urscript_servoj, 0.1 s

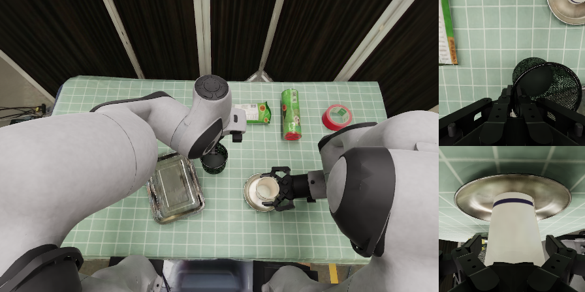R joints 17 21 -31 -153 72 106 -39, 305 -155 62, -6 87 -49, -100 -7 0, 85. L joints -10 4 -17 -141 3 146 12, 431 24 149, 3 -1 -100, -100 -5 -3, 5. Camera 138 -2 876, 36 1 -93, 6 -100 1
servoj([0.2956, 0.3730, -0.5415, -2.6647, 1.2643, 1.8540, -0.6888]) # right
rq_move(0) # right
servoj([-0.1812, 0.0630, -0.3007, -2.4611, 0.0504, 2.5437, 0.2098]) # left
rq_move(241) # left

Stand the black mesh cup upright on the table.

servoj([0.2952, 0.3621, -0.5459, -2.6707, 1.2621, 1.8534, -0.6835]) # right
servoj([-0.1974, 0.1703, -0.2973, -2.3982, 0.0991, 2.5573, 0.1488]) # left
rq_move(255) # left
